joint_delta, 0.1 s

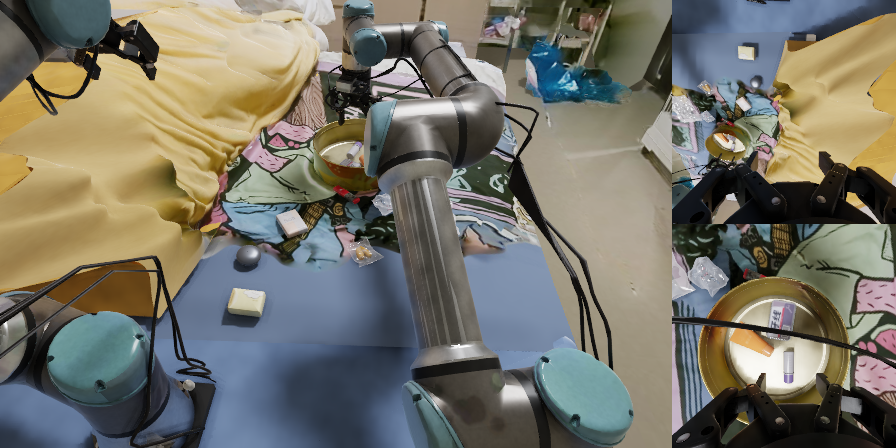R joints 103 -26 25 -89 -90 33, 822 15 87, -1 0 -100, 34 94 0, 75. L joints 73 -126 111 -102 -82 -16, 372 368 423, 48 -1 -88, -2 100 -2, 88. Camera -288 -29 735, 73 6 -68, 9 -100 0

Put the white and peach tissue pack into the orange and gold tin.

R500498503498500499500
